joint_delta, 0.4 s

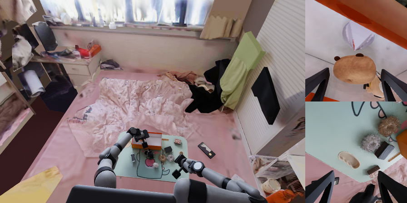R joints -46 87 -75 -133 -49 1 -35, 343 -208 133, 39 16 -91, 53 77 37, 60. L joints -37 15 -36 -64 -78 -33 -58, 583 97 35, 30 0 -95, -42 90 -13, 72. Camera -122 -30 1197, 71 4 -71, 7 -100 2

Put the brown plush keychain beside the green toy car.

R498499507506512490498501 L501476510540473492521496
